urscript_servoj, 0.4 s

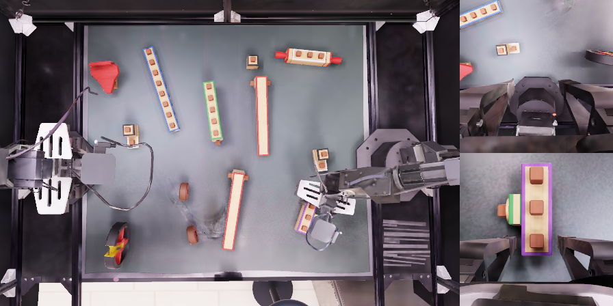R joints 12 -7 58 35 33 -86, -113 -236 20, -36 13 -92, 34 94 0, 46. L joints -3 -33 23 1 97 -5, -1 284 268, -1 -3 -100, -100 1 1, 54. Camera 0 -1 846, 4 -1 -100, -1 -100 1
servoj([0.2112, -0.1276, 1.0083, 0.6067, 0.5759, -1.4991]) # right
rq_move(34) # right
servoj([-0.0509, -0.5762, 0.4008, 0.0176, 1.6999, -0.0900]) # left
rq_move(0) # left

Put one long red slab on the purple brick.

servoj([0.1481, -0.3261, 0.9474, 0.4519, 0.8150, -1.3602]) # right
rq_move(0) # right
servoj([-0.0476, -0.5452, 0.4014, 0.0230, 1.6966, -0.0948]) # left
